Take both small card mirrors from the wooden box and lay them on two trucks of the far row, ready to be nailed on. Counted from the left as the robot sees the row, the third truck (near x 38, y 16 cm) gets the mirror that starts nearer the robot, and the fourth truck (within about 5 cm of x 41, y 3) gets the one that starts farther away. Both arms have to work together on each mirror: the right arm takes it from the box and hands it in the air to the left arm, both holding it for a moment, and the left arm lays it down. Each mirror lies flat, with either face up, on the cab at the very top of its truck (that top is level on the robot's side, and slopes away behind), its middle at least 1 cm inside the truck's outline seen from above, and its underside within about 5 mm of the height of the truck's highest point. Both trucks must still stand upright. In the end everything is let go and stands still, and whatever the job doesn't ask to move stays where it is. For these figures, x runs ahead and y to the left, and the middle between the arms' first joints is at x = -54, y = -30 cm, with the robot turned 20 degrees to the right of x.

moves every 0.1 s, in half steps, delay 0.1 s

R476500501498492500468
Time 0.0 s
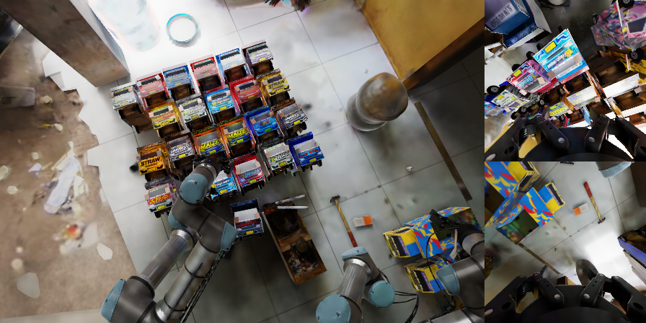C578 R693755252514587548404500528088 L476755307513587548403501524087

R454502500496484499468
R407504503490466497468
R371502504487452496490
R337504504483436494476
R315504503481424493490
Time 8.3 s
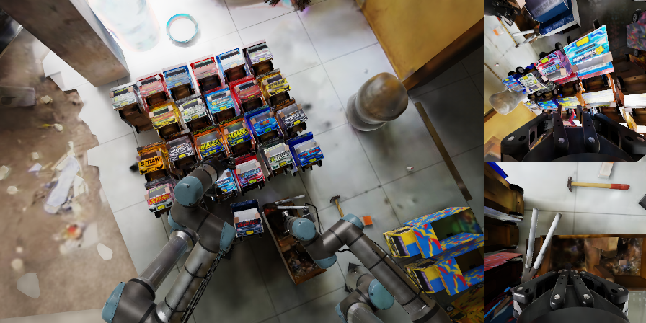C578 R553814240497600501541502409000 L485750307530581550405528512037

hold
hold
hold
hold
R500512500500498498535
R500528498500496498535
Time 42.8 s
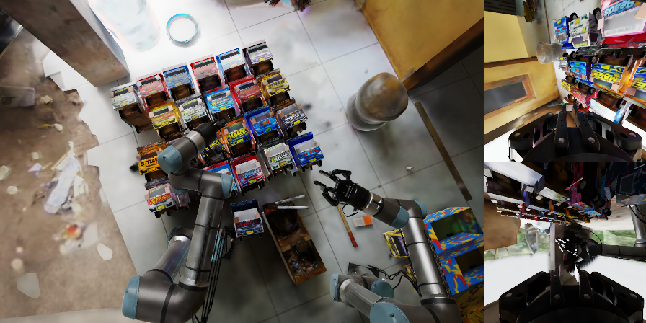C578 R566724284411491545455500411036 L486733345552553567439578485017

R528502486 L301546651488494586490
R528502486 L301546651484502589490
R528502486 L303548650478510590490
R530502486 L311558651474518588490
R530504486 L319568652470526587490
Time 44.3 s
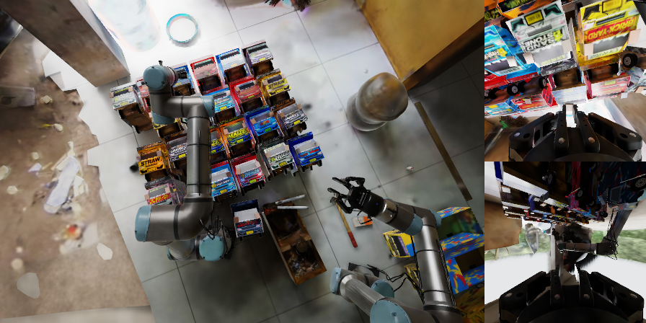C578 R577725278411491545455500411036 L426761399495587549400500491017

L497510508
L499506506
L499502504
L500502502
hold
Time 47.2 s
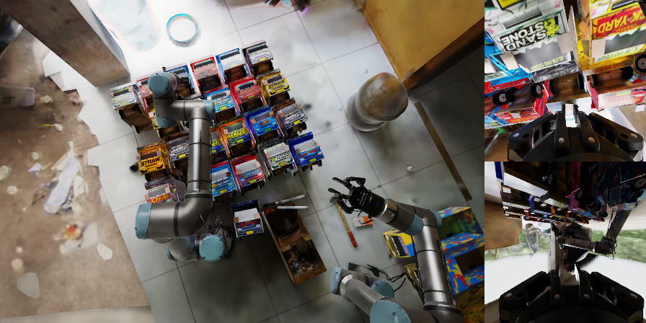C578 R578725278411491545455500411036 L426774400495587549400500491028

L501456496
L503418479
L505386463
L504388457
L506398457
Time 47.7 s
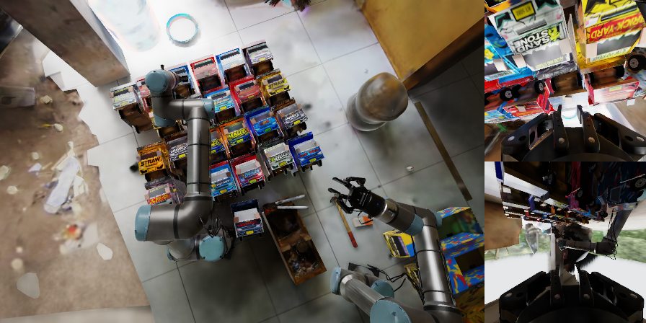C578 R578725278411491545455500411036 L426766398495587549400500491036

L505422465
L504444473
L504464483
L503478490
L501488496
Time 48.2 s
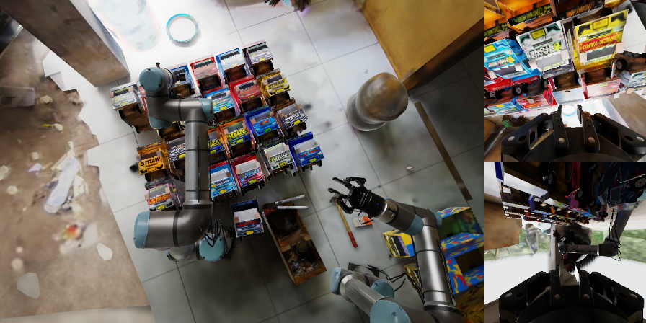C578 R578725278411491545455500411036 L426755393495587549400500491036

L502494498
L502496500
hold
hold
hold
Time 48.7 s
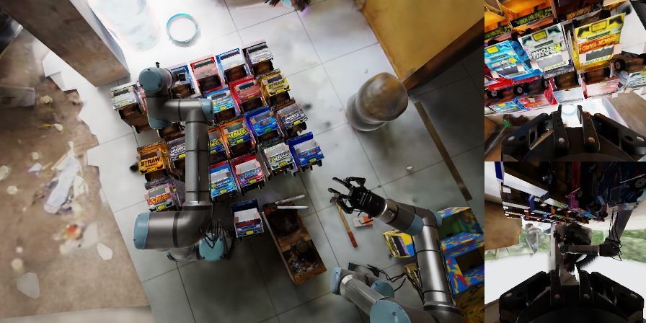C578 R578725278411491545455500411036 L426754392495587549400500491036

hold
hold
hold
hold
hold
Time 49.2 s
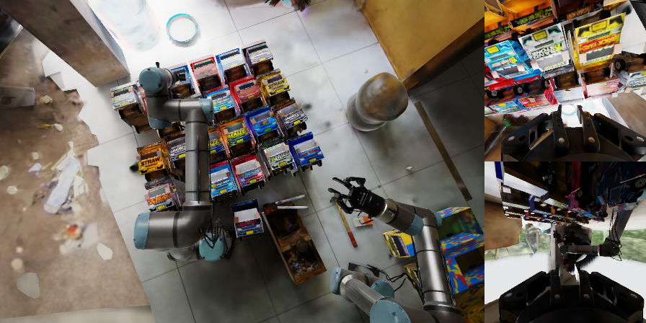C578 R578725278411491545455500411036 L426754392495587549400500491036

hold
hold
hold
hold
hold
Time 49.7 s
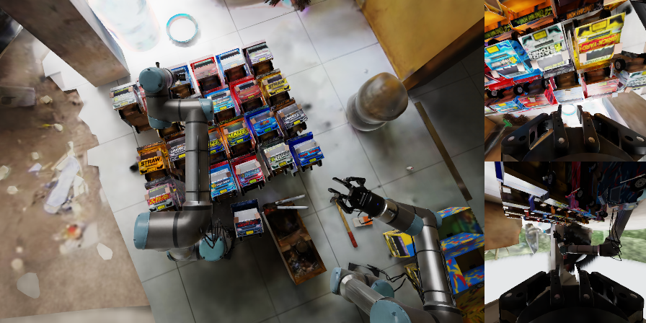C578 R578725278411491545455500411036 L426754392495587549400500491036

done
